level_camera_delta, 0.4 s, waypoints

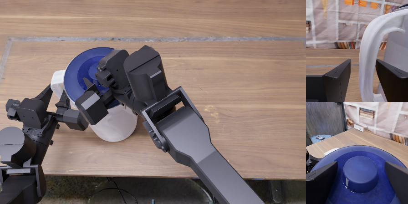R -109 509 313, -67 37 64, 70 3 71, 67. L -226 605 324, 21 2 98, 97 -10 -21, 35. Camera 794, 0 90 43, 100 0 0

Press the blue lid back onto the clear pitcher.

R512486488500499500501 L496499481499500501501
